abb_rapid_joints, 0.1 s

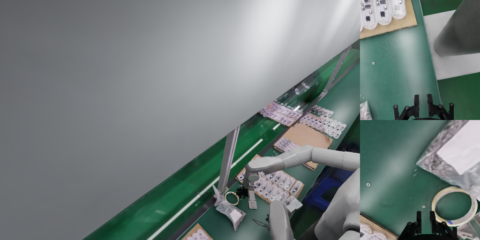R joints 68 -7 -90 -53 -16 17 77, 418 86 44, 0 0 -100, 71 70 0, 15. L joints -23 68 53 -136 0 46 -63, 199 136 89, -6 -34 -94, -98 18 0, 15. Camera 223 781 1139, 59 -52 -62, -66 -75 0
T_ROB_R: MoveAbsJ [68.0,-7.5,-89.9,-53.1,-15.7,16.5,77.2], vmax, fine, tool0;
T_ROB_R: g_MoveTo 15.0;
T_ROB_L: MoveAbsJ [-23.4,68.1,52.7,-135.9,0.4,45.7,-63.1], vmax, fine, tool0;
T_ROB_L: g_MoveTo 14.6;

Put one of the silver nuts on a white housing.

T_ROB_R: MoveAbsJ [67.1,-7.4,-90.5,-52.3,-15.8,16.0,76.0], vmax, fine, tool0;
T_ROB_R: g_MoveTo 14.0;
T_ROB_L: MoveAbsJ [-23.4,68.2,52.7,-135.9,0.3,45.7,-63.0], vmax, fine, tool0;
T_ROB_L: g_MoveTo 14.5;
